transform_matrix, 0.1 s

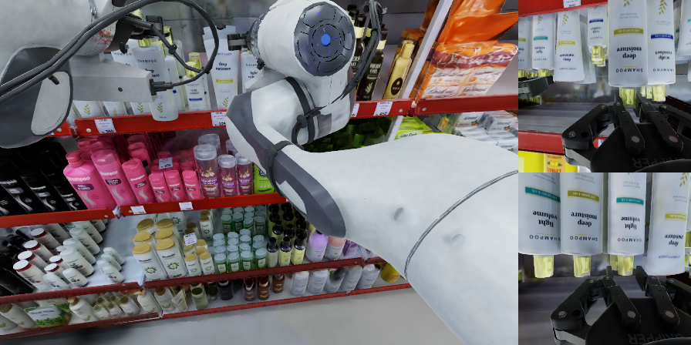R 566 -110 811, 96 10 -26, -11 99 -1, 40. L 496 96 851, 92 -18 -34, 19 98 0, 21. Camera -47 -44 982, 74 -9 -67, -12 -99 0
right matrix: -0.254 -0.112 0.961 0.566 -0.042 0.994 0.104 -0.110 -0.966 -0.014 -0.257 0.811; gripper: 0.040
left matrix: -0.333 0.192 0.923 0.496 0.068 0.981 -0.180 0.096 -0.940 0.003 -0.340 0.851; gripper: 0.021

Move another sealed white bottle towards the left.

right matrix: -0.246 -0.111 0.963 0.540 -0.038 0.994 0.105 -0.112 -0.969 -0.010 -0.248 0.830
left gripper: 0.000
